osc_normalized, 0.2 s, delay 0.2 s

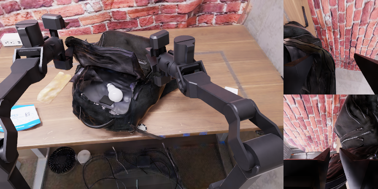R 474 -94 269, 84 50 -20, -18 -9 -98, 20. L 554 181 309, 92 -33 -21, 21 -5 98, 86. Camera -120 -25 739, 65 -4 -76, -9 -100 -2

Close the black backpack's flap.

[-0.057, -0.029, 0.013, 0.001, -0.002, -0.007, 0.09, -0.054, 0.024, -0.044, -0.002, 0.001, 0.014, -1.00]
